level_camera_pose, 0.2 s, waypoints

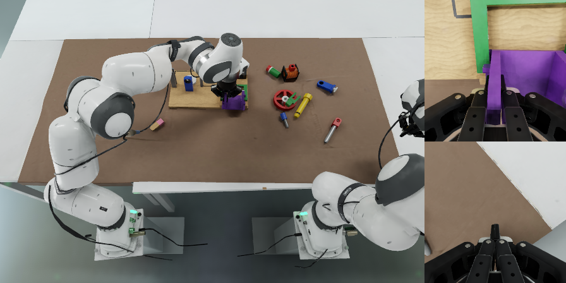R 708 907 444, -1 100 0, 72 1 -70, 0. L 39 984 663, -3 100 -1, 100 3 -6, 11. Camera 1049, -2 91 42, 100 2 0
R677727361499600500572501430000 L510746416497600499600503494011

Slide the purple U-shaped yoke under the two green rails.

L510746417498600500600502494000
